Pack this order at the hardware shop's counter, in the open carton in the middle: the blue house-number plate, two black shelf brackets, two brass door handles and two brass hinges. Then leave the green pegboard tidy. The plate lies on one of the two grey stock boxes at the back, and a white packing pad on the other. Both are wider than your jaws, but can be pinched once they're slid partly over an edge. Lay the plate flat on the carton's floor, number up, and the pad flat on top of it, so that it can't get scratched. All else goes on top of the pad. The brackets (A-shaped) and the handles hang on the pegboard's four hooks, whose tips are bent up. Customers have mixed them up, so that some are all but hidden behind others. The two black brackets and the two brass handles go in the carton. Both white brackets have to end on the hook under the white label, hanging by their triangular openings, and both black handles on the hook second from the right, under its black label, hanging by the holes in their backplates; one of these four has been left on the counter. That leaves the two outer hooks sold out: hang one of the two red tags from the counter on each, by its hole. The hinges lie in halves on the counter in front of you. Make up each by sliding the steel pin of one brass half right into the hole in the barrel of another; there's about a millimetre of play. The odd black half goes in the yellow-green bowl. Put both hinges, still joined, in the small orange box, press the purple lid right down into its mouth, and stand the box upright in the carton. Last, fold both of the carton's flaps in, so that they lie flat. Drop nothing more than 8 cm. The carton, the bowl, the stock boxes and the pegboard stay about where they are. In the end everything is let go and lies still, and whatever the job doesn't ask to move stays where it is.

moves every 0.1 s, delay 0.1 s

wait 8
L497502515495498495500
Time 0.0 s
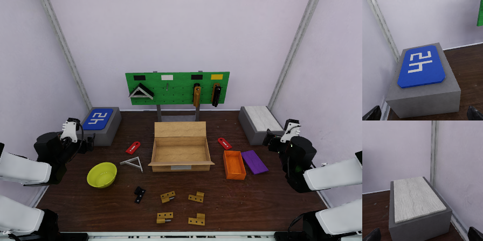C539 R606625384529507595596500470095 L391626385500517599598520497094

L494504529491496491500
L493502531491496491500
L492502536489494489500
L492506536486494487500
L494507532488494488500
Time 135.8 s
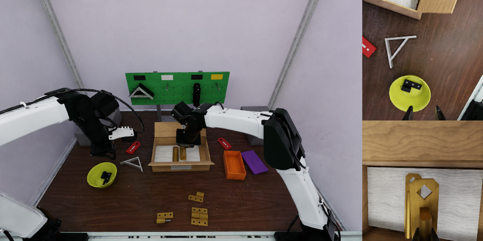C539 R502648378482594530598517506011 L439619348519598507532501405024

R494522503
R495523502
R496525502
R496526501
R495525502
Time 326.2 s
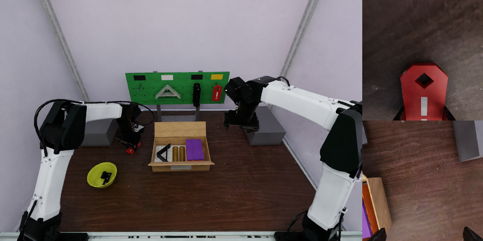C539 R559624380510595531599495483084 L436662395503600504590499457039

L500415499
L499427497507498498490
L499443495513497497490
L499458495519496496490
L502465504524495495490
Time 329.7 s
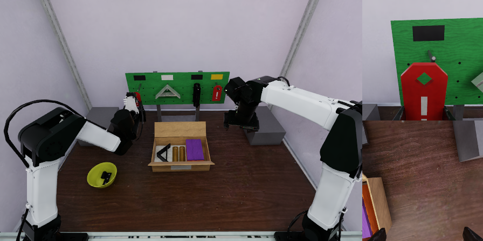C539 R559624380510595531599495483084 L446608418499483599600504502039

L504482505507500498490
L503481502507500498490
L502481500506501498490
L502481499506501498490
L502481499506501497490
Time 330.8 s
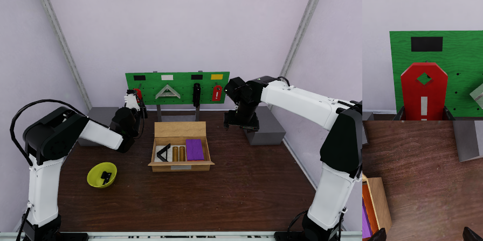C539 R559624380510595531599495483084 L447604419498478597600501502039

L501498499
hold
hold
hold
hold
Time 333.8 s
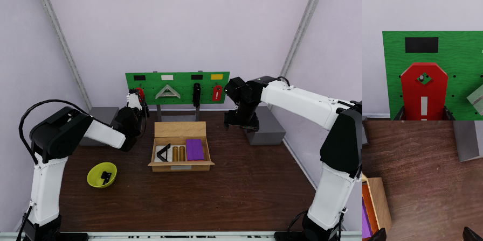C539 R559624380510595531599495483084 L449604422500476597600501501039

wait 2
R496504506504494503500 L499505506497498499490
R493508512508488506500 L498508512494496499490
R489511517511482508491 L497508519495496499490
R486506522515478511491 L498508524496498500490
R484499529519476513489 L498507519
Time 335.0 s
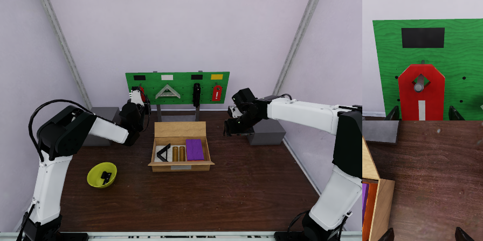C539 R555636388484588544598509519066 L449606429496480598600501504055

R478491528522475514491 L500494472499501500500
R480490526520477513495 L500496458
R481492524519479511500 L499493449501501499500
R482496521517480510494 L499489446501505498494
R484501520515481510494 L495488447500508499494
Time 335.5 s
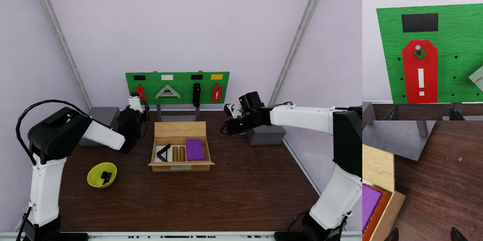C539 R551637396462576552589514543056 L450611419500487599600505501055

R485505518513481509500 L492487448499510499500
R488503514511485508500 L496485461501509498500
R488501513512485508493 L499490461499511499493
R487501512512484508493 L501499459497513501493
R487502514513483509495 L501505450494516503495
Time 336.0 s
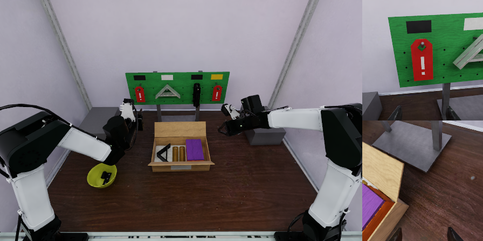C539 R547639401448568553580515559047 L447610403510491599599507491046

R490503512510486507500 L502501461496513501500
R490502512511485508492 L503502462496513501493
R489500512512484508492 L503508460494514502494
R488500514514482509495 L502515451491516505500
R488500516515481510491 L503513447491518505493
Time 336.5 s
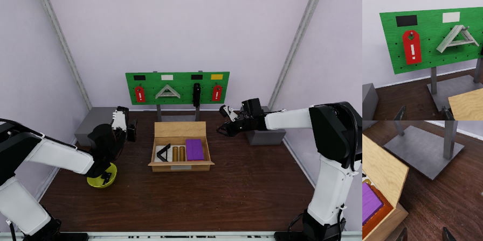C539 R545643404437561549569515570038 L447612389525498597596509475038

R487497518516480511491 L505514448491519504493
R486491519517481511494 L506520452490518505495
R485487520519480511487 L508528453488519507493
R485487519519479512487 L509531452487520507493
R487488517518480511491 L508530457488518507495
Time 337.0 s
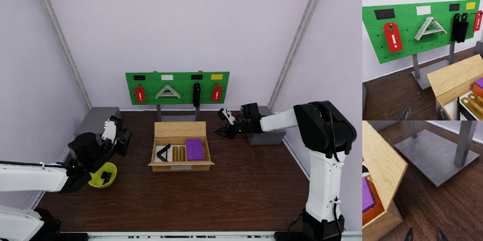C539 R542649409425551542555513583022 L447613372545507589589510455028

R487492517518479511490 L510533456488519508493
R485494515518478511491 L512536455487520508493
R485492513516481511495 L510535461488517508500
R477493509513484509495 L511537460488519509493
R469494506511488507495 L513539460488520509493
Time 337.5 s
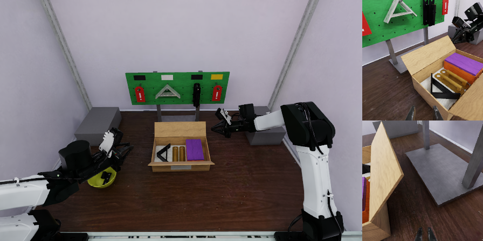C539 R537651415414539532537506593003 L451619359562519576576508436018

R470491506510491506500 L511536465490517508500
R462492504508493505500 L513537463490519508495
R458495502506494505500 L514536462490520508495
R466494505505496504500 L512530468492517507500
R479494506504498504500 L515534467491519507500
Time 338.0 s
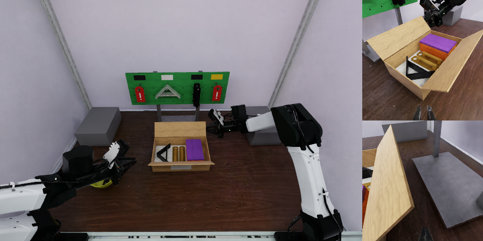C539 R526652416410534527529501596000 L456629349574533559561505421007

R492494506503500503500 L517537466490520508500
R498492507503500503500 L514533471492517507500
R499493507503500503500 L518525484495512504493
R499493507503500503500 L521514498499507501493
R499493507503500503500 L524509506501505500500
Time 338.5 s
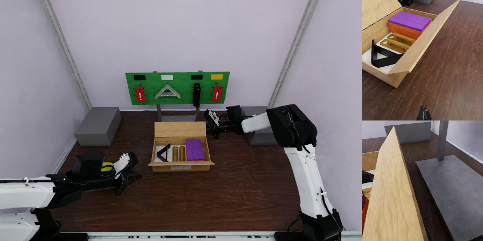C539 R522652415409533526528501596000 L462641341579546540545498411000

R499494506503500502500 L521496509504503497500
R500496504 L520485512507502494500
R501498502 L518484513508501493500
L517490512506501495500
L515492510505500496500
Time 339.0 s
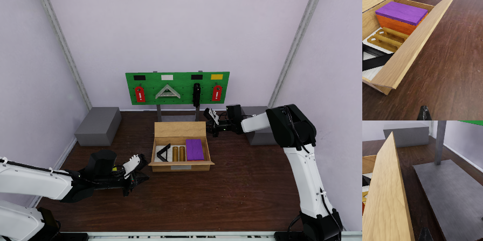C539 R522650417409531528529499596000 L467645343580549536542497410000

L514490509505500496500
L513489509506500496500
R499500498 L512491510505499496500
R499500498 L511492509505499496500
L509492508505499497500
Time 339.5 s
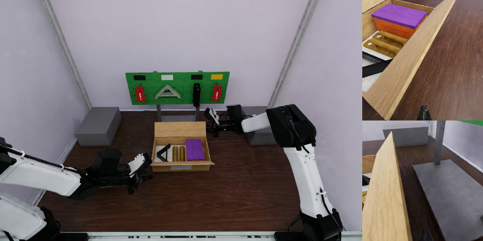C539 R522651417409531528529499596000 L471646345580548535541497409000

L507490506505499497500
L505489506504498497500
L504490505504499497500
L503491504504499497500
L503492504504499497500
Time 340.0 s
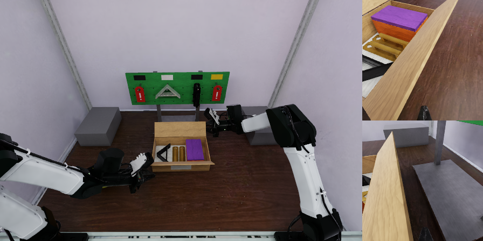C539 R522650417409531528529499596000 L472646346581548535541498409000

L503492504503499497500
L502495502502499498500
L501498501
hold
hold
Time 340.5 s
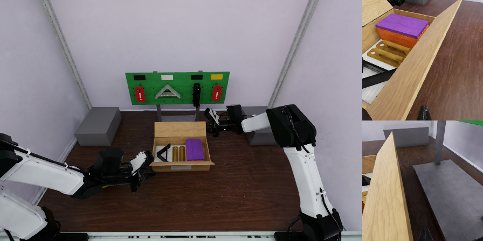C539 R522650417409531528529499596000 L473644347582544537542500409000

hold
L499502499
L499502499
L499502499
L499502499
L499502499
L499502499
R500491493 L499495506
R500483486 L499487513
R501474480 L499480518
R502464477 L499474521
R500456476503500501500 L499476522
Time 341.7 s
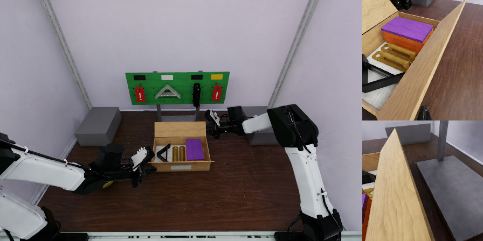C539 R523651414409533527529502596000 L474641351581544539544499410000

R499458473503500501500 L499481521500503501500
R498468468 L498489523500503502500
R498478465 L498495524499504502500
R499487465 L498504525498504503500
R500491466503502500500 L498509525498504502500
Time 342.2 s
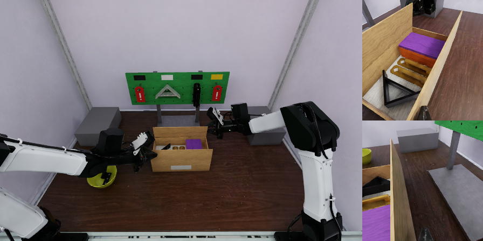C539 R523641402409532525527502596000 L474633362581543540545500411000

R500497471504502501500 L499514522499504502500
R500500477505503501500 L500515519499504501500
R500497487506503502500 L501510513501504500500
R500498492506503502500 L502505511503504498500
R500496496507503502500 L502502510504504497500
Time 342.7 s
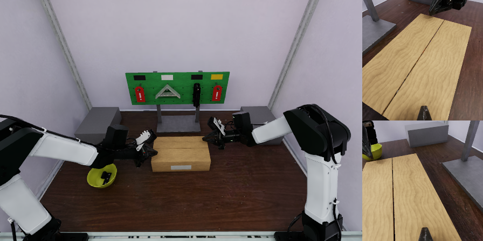C539 R523646390409534524526504596000 L473641369579548538545497411000

R500497496506502502500 L503502510504504497500
R499498497505502501500 L502501509504503498500
R499499498505502501500 L503498508504503498500
R499501499504502501500 L503497507504503498500
R500505498503502500500 L502500506504503498500
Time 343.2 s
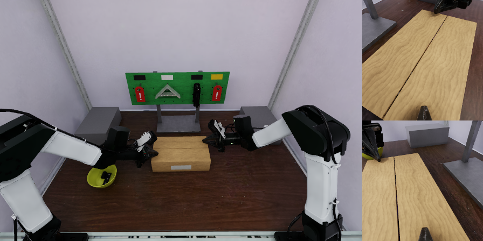C539 R523647389408531525527501596000 L473644372580547537544497410000

R501507499502502500500 L501503505503502498500
R501509498 L500504504502502499500
R501510498 L499504502
R501509499 L498504501
R500508499 L497504500
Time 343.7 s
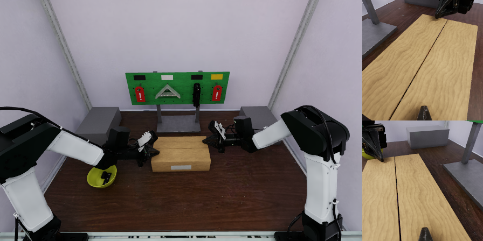C539 R523647389408530526527499596000 L474644373581544538543499410000

R500506499 L497504500
R500506499 L497504500
R500507499 L497504500
R500506499 L498504500
R501504500 L498504500
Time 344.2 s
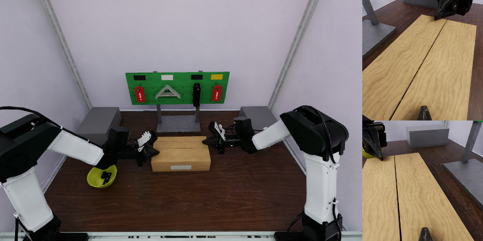C539 R523648388408530526527499596000 L474644373582543537541499409000

R501504500 L498504500
R501504500 L498504500
R501504499 L498504500
R501504499 L498504500
R501504499 L498504500
R501504499 L498504500
R501504499 L498504500
R501504499 L498504500
R501504499 L498504499
R506486495498503498514 L493486498499497502514
R512469492497506496509 L488469496498496502509
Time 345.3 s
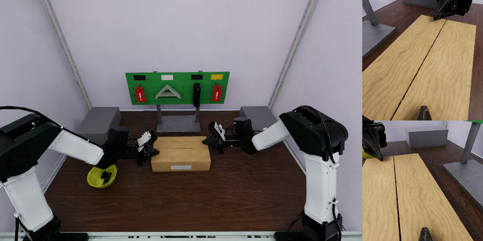C539 R523648389408530527528498596001 L474644373582543537541500409000

R522466485496511494525 L475463493497491503530
R528462481496514493515 L466459492499488503521
R528464485499514494511 L467464491500488501515
R529468487499515494519 L464474487498488502525
R531472487499516494519 L462481485496487503525
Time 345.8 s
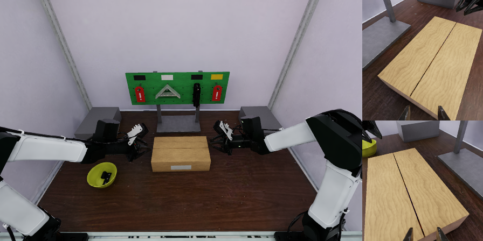C539 R531642381416540536540502592029 L463634372574550545552500415035

R531475487499516494512 L465481486497487502516
R533472487499516494519 L464478486498487502525
R532472490500516494519 L466479487498488501525
R531475490499515495512 L468482488498488501516
R525480493500513496500 L477486490499491500500
